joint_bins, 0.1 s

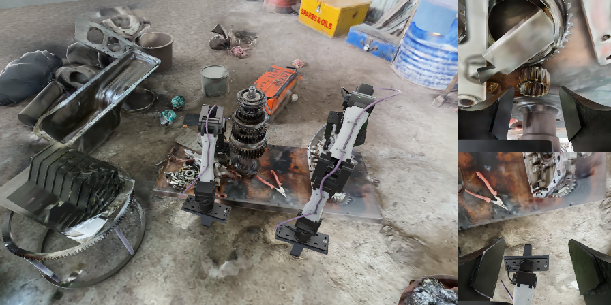R joints -12 86 110 -86 -5 -9, 280 -260 413, 47 -2 -88, -3 -100 0, 87. L joints 11 132 81 -41 3 -80, 384 244 30, -3 -6 -100, 100 2 -3, 62. Camera -552 -68 1095, 67 21 -72, 31 -95 1

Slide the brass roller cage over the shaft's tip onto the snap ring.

128 128 128 128 128 128 255 128 128 128 128 128 128 185
